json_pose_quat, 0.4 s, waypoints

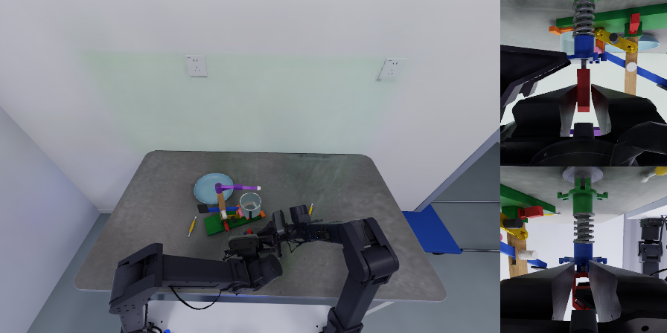R 279 -58 105, -7 96 -25, -100 -8 1, 14. L 275 -30 143, 94 6 -32, -7 100 0, 14. Camera -75 -39 849, 70 1 -71, 2 -100 0
{"right": {"position": [0.279, -0.058, 0.105], "rotation": [0.414, -0.579, 0.540, 0.449], "gripper": 0.014}, "left": {"position": [0.275, -0.030, 0.143], "rotation": [0.582, -0.028, 0.813, 0.019], "gripper": 0.014}}

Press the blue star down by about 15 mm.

{"right": {"position": [0.279, -0.058, 0.106], "rotation": [0.414, -0.578, 0.543, 0.447], "gripper": 0.000}, "left": {"position": [0.275, -0.029, 0.133], "rotation": [0.585, -0.030, 0.810, 0.022], "gripper": 0.000}}
